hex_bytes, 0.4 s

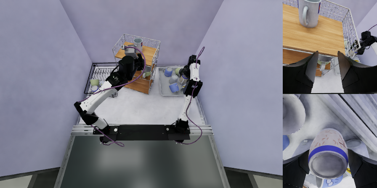R 443 860 687, 20 95 24, 68 4 -73, 80. L -12 485 534, 31 7 95, 92 -27 -28, 43. Camera 956, -1 87 50, 100 1 0

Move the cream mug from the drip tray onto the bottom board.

77C84978883678286B9277518F373180581E70382F
